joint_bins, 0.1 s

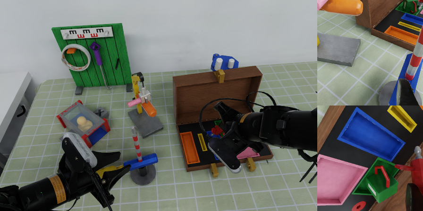R joints 33 98 -50 -51 14 -55, 367 -119 96, 58 14 -81, 57 64 52, 15. L joints 0 87 -12 59 -56 -20, 262 142 119, 56 -71 -42, -79 -62 0, 33. Camera 18 34 588, 66 3 -75, -1 -100 -5

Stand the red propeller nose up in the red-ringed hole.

128 131 121 128 142 120 0 129 129 128 128 127 129 87
